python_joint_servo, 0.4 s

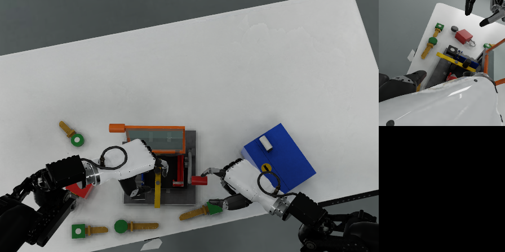R joints 17 -44 18 114 -103 -27 -17, 294 -61 149, 6 84 -53, 96 10 26, 56, tips -18 109 204, -17 184 218, -32 110 174, -53 115 167, -72 125 156. L joints -71 35 9 -76 84 3 -35, 334 56 197, -54 -42 -73, 47 -87 16, 40, tips 29 109 190, 32 184 200, 39 126 148, 60 131 142, 81 134 135. Camera 170 16 1276, 25 -6 -97, -24 -97 0
right.servo_j([0.302, -0.772, 0.316, 1.985, -1.790, -0.464, -0.291])
right.gripper.move(0.056)
right.move_thumb(-0.018, 0.109, 0.204)
right.move_index(-0.017, 0.184, 0.218)
right.move_middle(-0.032, 0.110, 0.174)
right.move_ring(-0.053, 0.115, 0.167)
right.move_little(-0.072, 0.125, 0.156)
left.servo_j([-1.243, 0.607, 0.165, -1.334, 1.468, 0.047, -0.612])
left.gripper.move(0.040)
left.move_thumb(0.029, 0.109, 0.190)
left.move_index(0.032, 0.184, 0.200)
left.move_middle(0.039, 0.126, 0.148)
left.move_ring(0.060, 0.131, 0.142)
left.move_little(0.081, 0.134, 0.135)

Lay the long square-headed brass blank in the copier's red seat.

right.servo_j([0.220, -0.774, 0.298, 1.909, -1.765, -0.354, -0.386])
right.gripper.move(0.061)
right.move_thumb(-0.018, 0.109, 0.203)
left.servo_j([-1.204, 0.496, 0.053, -1.242, 1.008, -0.273, -0.632])
left.gripper.move(0.044)
